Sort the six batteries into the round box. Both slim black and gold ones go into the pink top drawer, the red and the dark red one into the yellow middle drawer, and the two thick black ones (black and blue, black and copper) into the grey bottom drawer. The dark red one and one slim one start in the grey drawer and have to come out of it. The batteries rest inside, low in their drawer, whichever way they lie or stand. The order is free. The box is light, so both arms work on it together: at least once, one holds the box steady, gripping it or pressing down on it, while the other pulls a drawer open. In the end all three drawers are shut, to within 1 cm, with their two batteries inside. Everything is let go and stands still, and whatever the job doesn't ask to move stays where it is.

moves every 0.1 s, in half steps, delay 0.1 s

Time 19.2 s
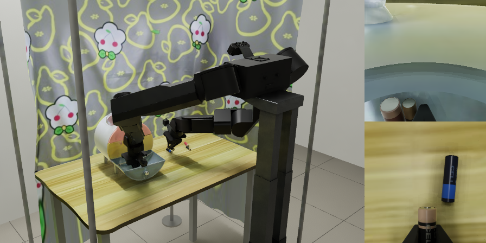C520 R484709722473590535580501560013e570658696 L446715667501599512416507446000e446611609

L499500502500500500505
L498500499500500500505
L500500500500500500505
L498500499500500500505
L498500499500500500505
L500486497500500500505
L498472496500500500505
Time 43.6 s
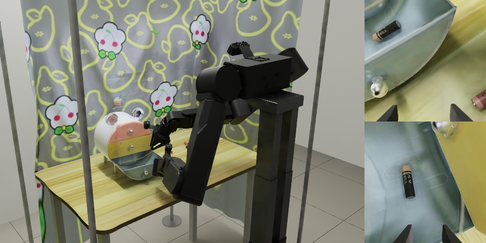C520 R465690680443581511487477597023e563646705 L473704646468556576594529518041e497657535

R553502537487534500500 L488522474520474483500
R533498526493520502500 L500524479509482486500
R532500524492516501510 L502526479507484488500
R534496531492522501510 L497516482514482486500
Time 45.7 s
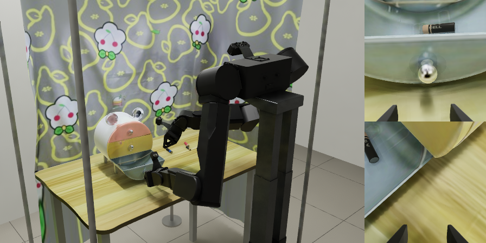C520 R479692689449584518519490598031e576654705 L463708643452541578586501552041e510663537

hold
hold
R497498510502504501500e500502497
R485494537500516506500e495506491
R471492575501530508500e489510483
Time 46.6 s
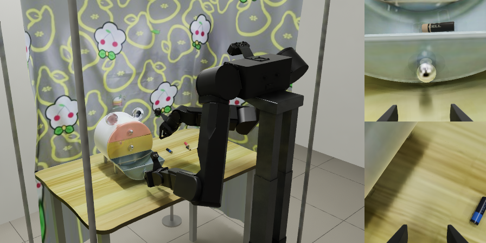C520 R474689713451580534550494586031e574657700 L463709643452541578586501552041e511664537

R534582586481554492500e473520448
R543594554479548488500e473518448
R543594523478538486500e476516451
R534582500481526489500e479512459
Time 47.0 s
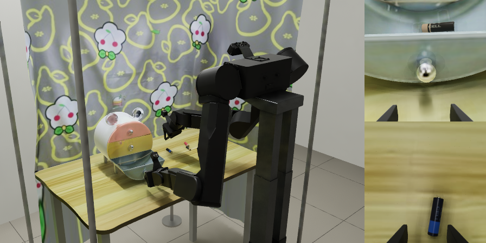C520 R481702732467585541577499563031e570660692 L463709643452541578586501552041e511664537

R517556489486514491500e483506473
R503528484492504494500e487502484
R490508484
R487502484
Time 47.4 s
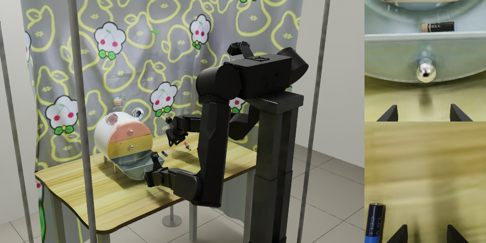C520 R487711734475589538584500555031e569662688 L463709643452541578586501552041e511664537

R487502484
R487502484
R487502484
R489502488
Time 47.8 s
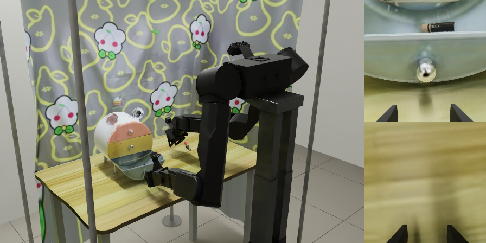C520 R485711733475589537583500555031e568662688 L463709643452541578586501552041e511664537

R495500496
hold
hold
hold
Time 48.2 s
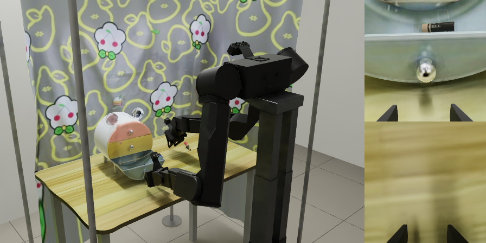C520 R485711732475590537583500556031e568662687 L463709643452541578586501552041e511664537

R493494484503496503510
R486490467506492505510
R478486439508488509507
R469480422509484511500
R465474424508482512500e512512486
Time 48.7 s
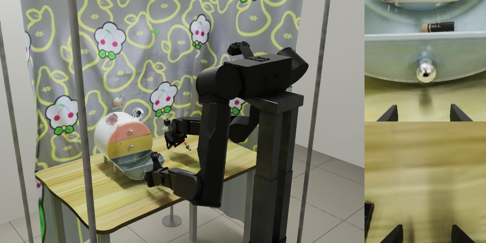C520 R484711726473588539581499559038e569664684 L463709643452541578586501552041e511664537

R465480442509484511500e504502501
R473486464512486507500
R488498480509492505500
R489502475505492504500
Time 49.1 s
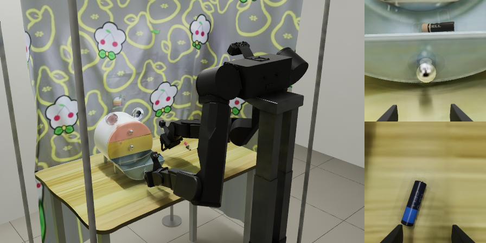C520 R478708716464584541575501566039e569665681 L463709643452541578586501552041e511664537

R491502474503492503500e502498507
R489502485503494503500e497492516
R492504501504496501500
R497506519
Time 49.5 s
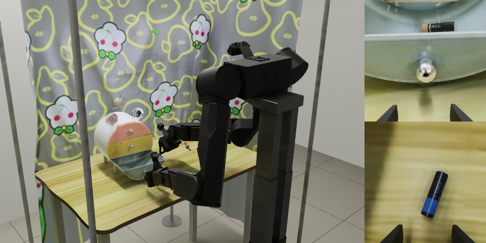C520 R475709711460582540572501569039e569665681 L463709643452541578586501552041e511664537

R501516517
R501520511
R501512508e495488522
R498502506e496488520
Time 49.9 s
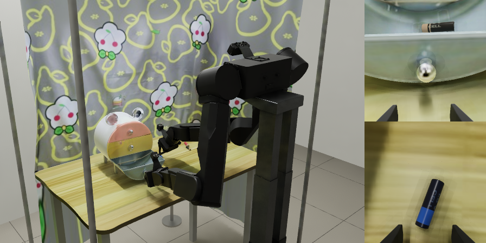C520 R475712712461583540574503567039e567664683 L463709643452541578586501552041e511664537

R499494510507496498500
R510502513
R509504511
R509504511
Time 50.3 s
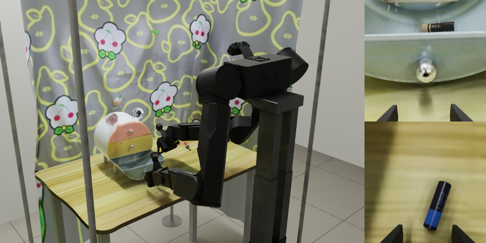C520 R473711712460582540573502569039e566663684 L463709643452541578586501552041e511664537

R508504509
R503502505
hold
hold
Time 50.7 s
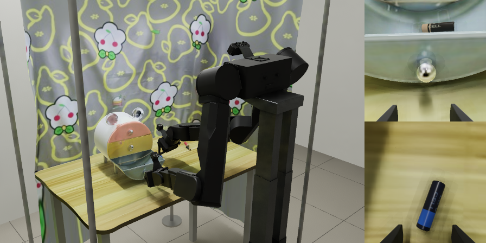C520 R474712713461582541573501569039e567663685 L463709643452541578586501552041e511664537

hold
R498508509
R493518515500504500500
R493526518497506500500
R489528509496506499500
R481520497494504500500
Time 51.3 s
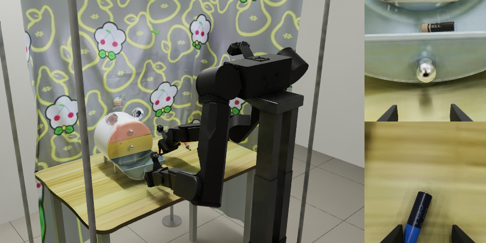C520 R474716719462581545574498567039e565661686 L463709643452541578586501552041e511664537

R479518490493504502500e471480504
R488516493494504500500e479484506
R491508498
R490506494
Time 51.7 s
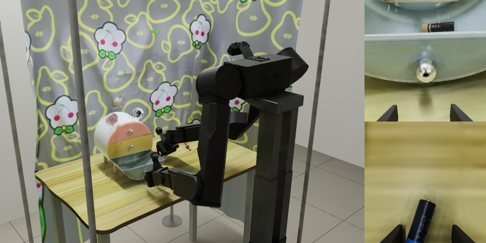C520 R473719720463582543576500565039e562659687 L463709643452541578586501552041e511664537

R489506488
R487502484
R489504483
R489504483496500502468e489490504
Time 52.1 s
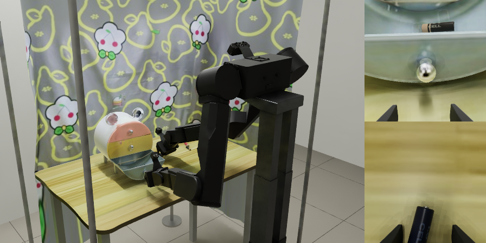C520 R472719721463581544575498566039e561658687 L463709643452541578586501552041e511664537

R491504482496500502468e491490505
R495504488501496498480
R501506493498498499495
R501506490497500500495
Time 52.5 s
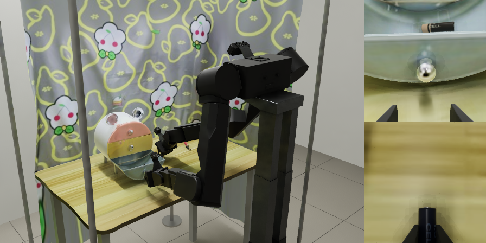C520 R470719719462581544575500566013e559656688 L463709643452541578586501552041e511664537

R501506493497502500495
R499492492
R501480493
R495458493e512494523
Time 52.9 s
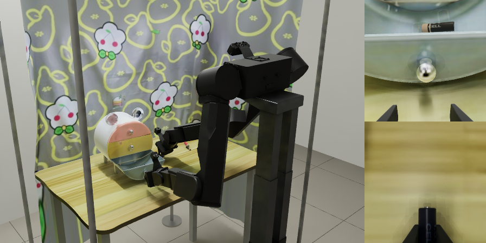C520 R471719719463583543576500565013e559656689 L463709643452541578586501552041e511664537

R494440500502496504490e514490533
R490436512506494505490
R483434517509496508490
R482456506505496507490
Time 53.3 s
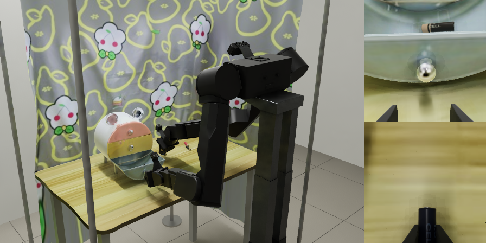C520 R473713718465584541576500565013e562656692 L463709643452541578586501552041e511664537

R486474504503496505490
R494484508
R495484509
R495484509
R492484509
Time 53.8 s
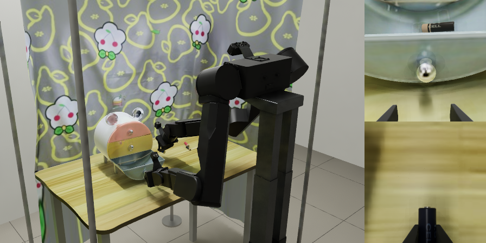C520 R472710718463583542575501566013e562655692 L463709643452541578586501552041e511664537

R494486508
R496490502
hold
hold
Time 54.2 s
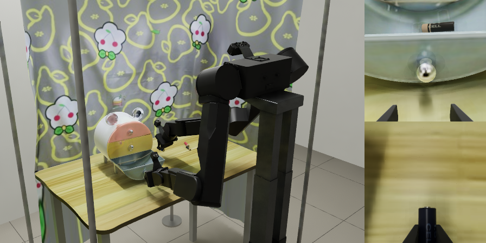C520 R471708718462582542575501566013e562655693 L463709643452541578586501552041e511664537

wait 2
R506492484503496503490
R510482466505490504490
R515474445505482507490
R521472431505478507490
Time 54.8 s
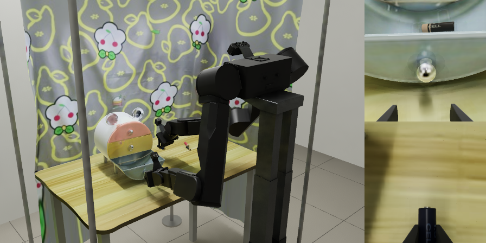C520 R472705715459580543572500569013e565656694 L463709643452541578586501552041e511664537

R520466430506476508490
R517462430507476511490
R518460429507476511490
R521464426505478509490
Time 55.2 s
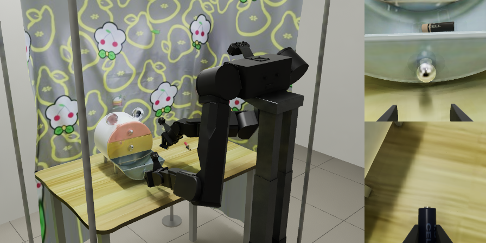C520 R476699703449576540561499580013e573660695 L463709643452541578586501552041e511664537

R514476449505484507490
R508476447503480505490
R511472441505474504490
R511474444505476504490
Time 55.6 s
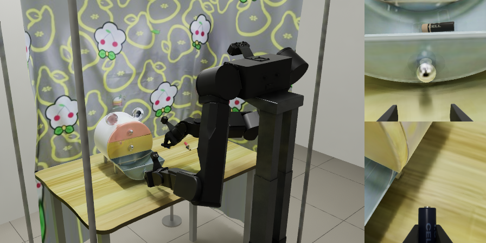C520 R479693693441573535549498587013e578661697 L463709643452541578586501552041e511664537

R498480449502472501490
R486484449500464497490
R477486462501464493490
R467482477502464494490
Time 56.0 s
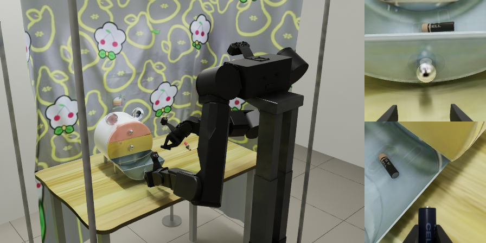C520 R478690681435574520527497596013e579659700 L463709643452541578586501552041e511664537

R462490483501464493490
R462504489502468488490
R460512495502470486490
R455510488499468486490
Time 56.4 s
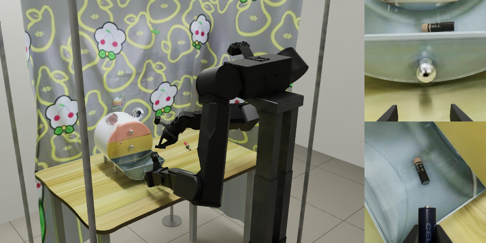C520 R472688676437578501498497600013e573652706 L463709643452541578586501552041e511664537

R446510483502468486490
R449518486503470484490
R465518494502484488490
R473522501503492490490
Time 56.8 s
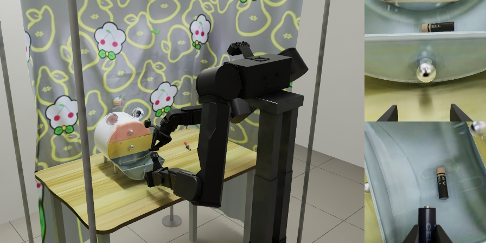C520 R464690672446583487474498597013e563644707 L463709643452541578586501552041e511664537

R478528495502488488490
R472522492502488488490
R472514492502492491490
R480512496502496494490
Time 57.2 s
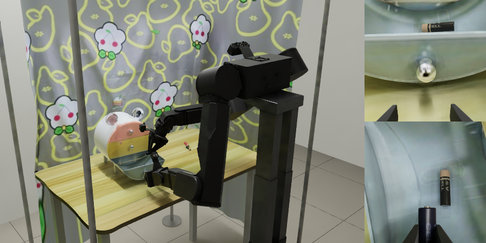C520 R461694672453587484466499594013e557640706 L463709643452541578586501552041e511664537

R484516494500496494490
R485514493500496494490
R483514496502496494490
R484512491502496494490
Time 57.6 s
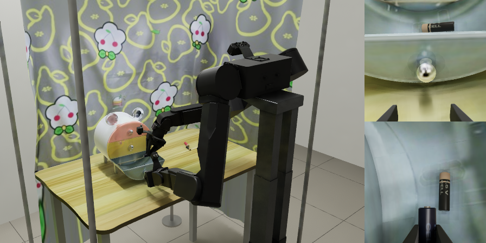C520 R459697672457589483461499592013e553637704 L463709643452541578586501552041e511664537

R486508491
R491504492e482488493
R494500492e487488497
R493498496
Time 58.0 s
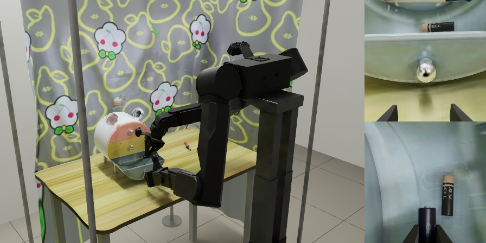C520 R458698671459590483461500592013e550636703 L463709643452541578586501552041e511664537

R494498495
R494500495
R494500495
R495498493
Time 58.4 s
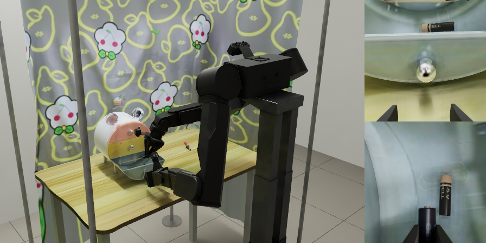C520 R458698672459590483461499592013e550635703 L463709643452541578586501552041e511664537

R497498495
hold
hold
hold
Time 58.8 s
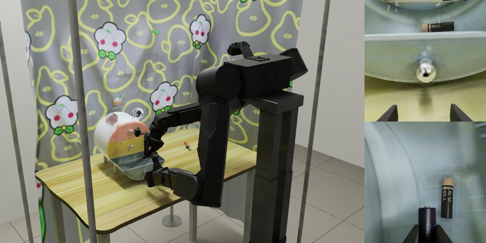C520 R458698671459590483461499592013e549635703 L463709643452541578586501552041e511664537

hold
R497516503
R496530505
R499544510
R501548511
R505546509
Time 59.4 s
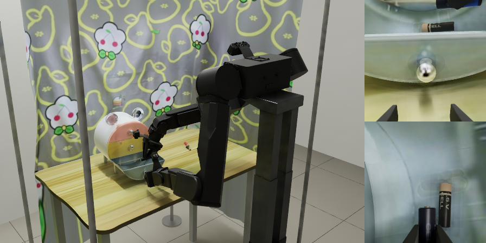C520 R456702672458589483461499592013e547635701 L463709643452541578586501552041e511664537

R508542506
R507528501
R506516500
R505508497498500499514
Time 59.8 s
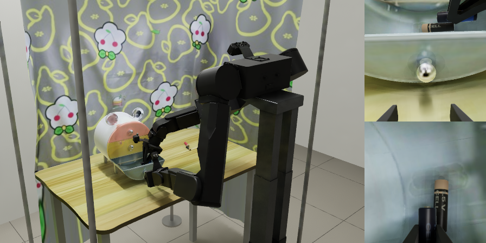C520 R455707674459590483462499592013e546635699 L463709643452541578586501552041e511664537

R505506494498500499514
R506486492500500500512
R508468491
R511442483497496503500 L495500509501498498500
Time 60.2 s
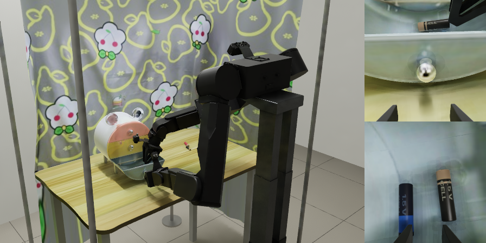C520 R456706673460590485462499592023e546635699 L463709643452541578586501552041e511664537

R518428497496498505500 L490500518
R516438506496498507500 L488498521
R516432509497498510500 L481492531
R523426507495498509500 L479494537
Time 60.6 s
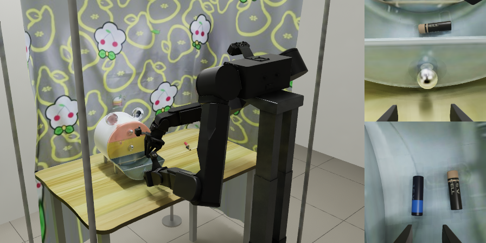C520 R459696670459590483460500592023e551635704 L462709645452541577585501553041e510665539

R528418510497498510500 L475494545502498501500
R518442513498498509500 L487496534
R515440510496496507500 L483500538
R517430514496496507500 L476504548
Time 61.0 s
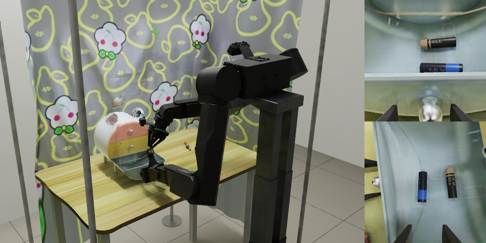C520 R463685671456588480459500591023e556634710 L458708651451541577584500554041e507667545

R516414524497496510500 L462498564
R511438525498498509500 L473492548
R507444529498498509500 L474496546
R510438535496496507500 L472502552
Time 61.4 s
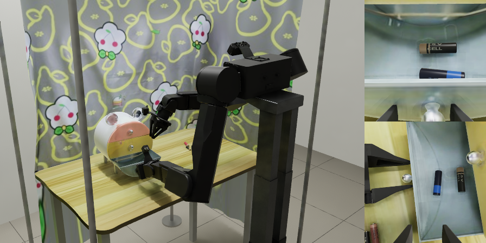C520 R465673672454586477456501590023e559631715 L452708660450540577584501554041e503670554

R507422550498496512500 L462498570
R502442544501500508500 L473492551
R498454546499500507500 L481496539
R493454549495496509500 L480504536
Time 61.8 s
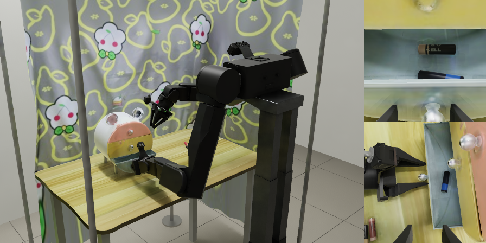C520 R465663677451583474453500588023e562626720 L446708669450540577584500554041e498671563

R488446576497500510500 L476502548
R492464574499506504500 L481492539
R491474573499506504526 L488494527
R486470569495500506526 L492500519
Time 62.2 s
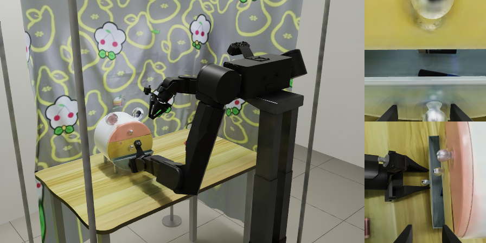C520 R463655684448579468448500585033e562619723 L442708674450541577584500554041e495671569

R479460590496502507516 L491500524
R485468577500506506500 L495494522
R489474572499506504500 L495494519
R489472569495500506500 L497496519
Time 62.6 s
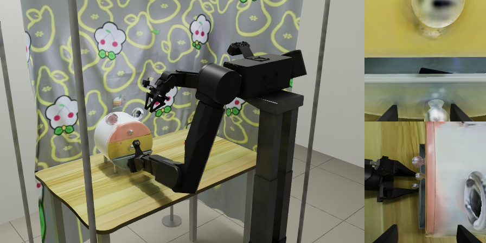C520 R460649693446577466446499584047e561614724 L441709676450541576584500554041e494671571

R482466584495504506500 L495494519
R474476565498506506500 L497494519
R470498535497506503500 L496494517
R481506507 L497494516
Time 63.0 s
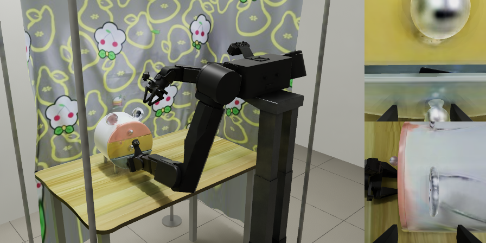C520 R456645705443573464446499584047e560609725 L440709678450541576584500554041e494671572

R493502502 L498494514
R501498508 L500494513
R502500510 L501494511
R502500510 L501494511
R501498508 L501494511
R502498507 L509488495
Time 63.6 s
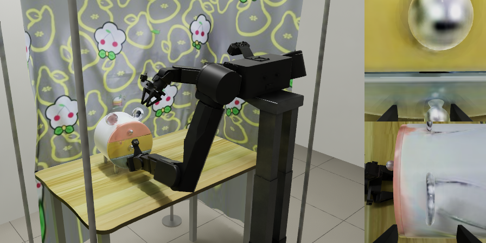C520 R454646704443573463446500584047e558609724 L439709679450541576584501554041e493671573

R502498507 L519482477
R500498506 L528464458502500501493
L533460439500498500493
L523458438502498501495
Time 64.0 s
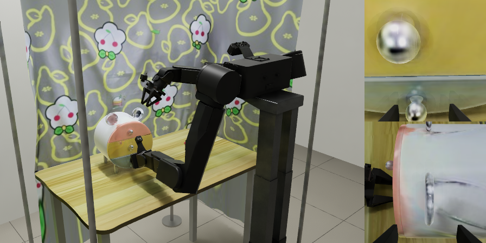C520 R454646704443573463446500584047e558609724 L446704676452541578585499553034e496671569

L498444459503498505500
L487442478503500505500
L488446487
L486458486
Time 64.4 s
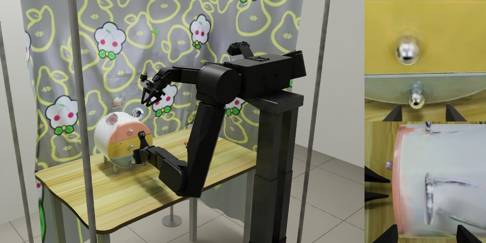C520 R454646705442573463446500584047e558609724 L447696673452539578585500552034e498671563

L486464486503498503500
L486474486
L487480484
L487482484
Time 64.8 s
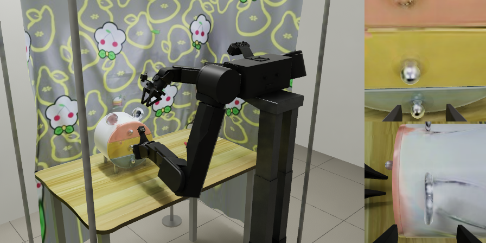C520 R454646705443573463446500584047e558609724 L447690673452538579585500552034e497671563

L486478486502498504500
L486478486
L486480486
L486482486
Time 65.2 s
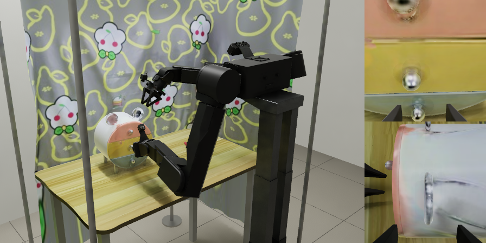C520 R454646705442573463446500584047e558609724 L447688673452537579585500552034e497670562

L484488484
L486492486
L486494486
L486494486
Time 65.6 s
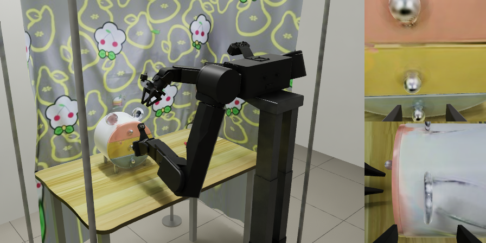C520 R454646705442573463446500584047e558609724 L447686673452537579585500552034e497670562

L491498489
L497500495
hold
hold
